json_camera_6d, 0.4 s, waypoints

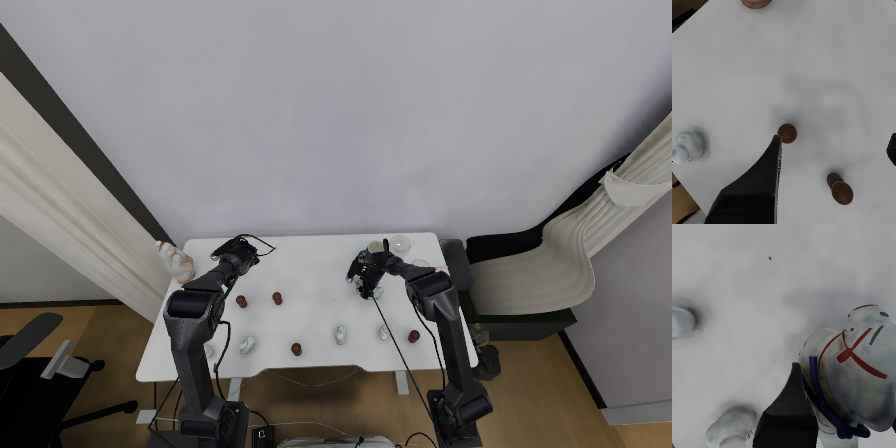R 115 248 1051, -16 60 79, 35 -71 61, 54. L -350 175 973, -36 43 83, 60 -58 56, 90. Camera 1057, 1 -63 -78
{"right": {"position": [0.115, 0.248, 1.051], "rotation": [-0.923, -0.372, 0.097, 0.351, -0.713, 0.607], "gripper": 0.054}, "left": {"position": [-0.350, 0.175, 0.973], "rotation": [-0.717, -0.695, 0.050, 0.598, -0.576, 0.558], "gripper": 0.090}}

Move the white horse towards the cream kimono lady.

{"right": {"position": [-0.033, 0.284, 1.023], "rotation": [-0.684, -0.643, 0.345, 0.722, -0.530, 0.444], "gripper": 0.013}, "left": {"position": [-0.350, 0.175, 0.973], "rotation": [-0.717, -0.696, 0.050, 0.598, -0.576, 0.558], "gripper": 0.090}}
